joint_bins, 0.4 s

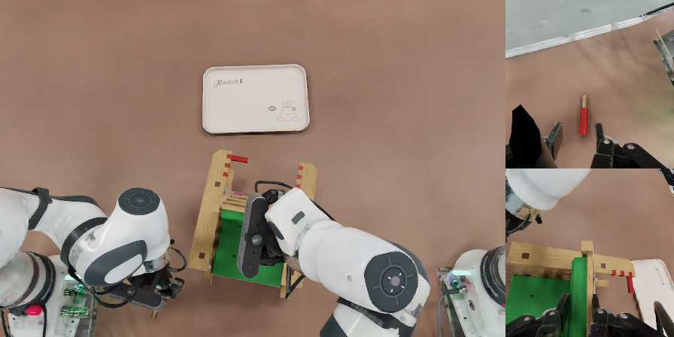R joints 12 -44 76 -145 43 159 -27, 96 23 293, 41 47 -78, 91 -16 38, 26. L joints -86 -7 1 -168 -42 145 150, -30 256 59, -40 12 -91, 29 96 0, 36. Camera -82 7 1034, 35 2 -94, -1 -100 -2

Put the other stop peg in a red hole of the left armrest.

128 128 128 128 128 128 128 1 129 128 127 128 128 128 128 109
